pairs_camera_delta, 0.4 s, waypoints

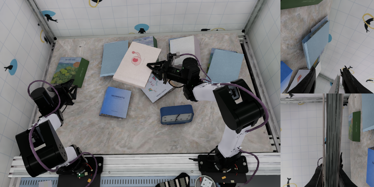R 42 -118 919, -91 -32 27, 7 52 85, 15. L -309 -43 970, 34 -66 67, -28 -75 -60, 34. Camera 943, -5 -49 -87

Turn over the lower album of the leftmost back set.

R: position x=+0 y=-2 z=-3 rotation rx=+0.7 ry=-0.3 rz=+0.1 grip=-15 | L: position x=-86 y=+0 z=+65 rotation rx=+4.5 ry=-18.5 rz=-1.2 grip=-5
